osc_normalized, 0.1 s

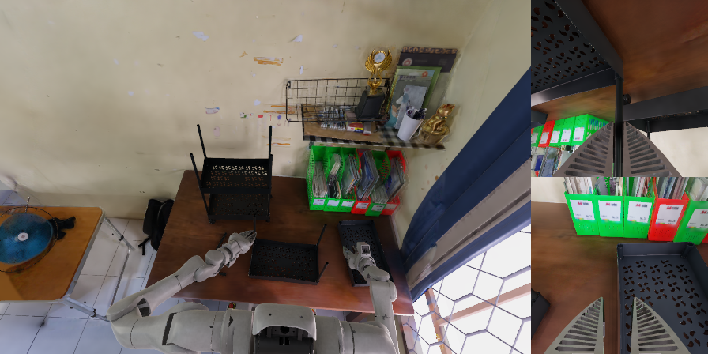R 497 -367 92, 70 8 -71, 11 -99 0, 39. L 516 127 146, 71 -40 -57, 49 87 0, 10. Camera -103 43 1389, 62 3 -78, 7 -100 2

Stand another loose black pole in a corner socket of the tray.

[0.000, 0.000, 0.000, 0.000, 0.000, 0.000, 0.33, 0.000, 0.000, -0.026, 0.000, 0.000, 0.000, 0.88]
